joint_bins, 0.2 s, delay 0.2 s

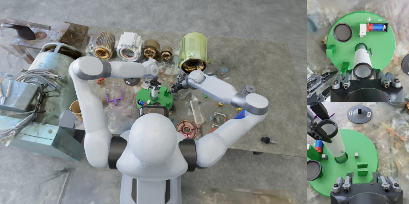R joints 29 39 -76 96 72 -41 -21, 534 -118 139, 26 43 -87, 85 -53 0, 47. L joints -60 -75 103 -95 19 -33 32, 513 -8 200, 23 -12 -97, 44 90 0, 47. Camera -170 2 1291, 46 0 -89, 2 -100 1

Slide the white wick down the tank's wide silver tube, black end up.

128 128 128 128 128 128 128 137 130 128 129 128 130 130 127 6
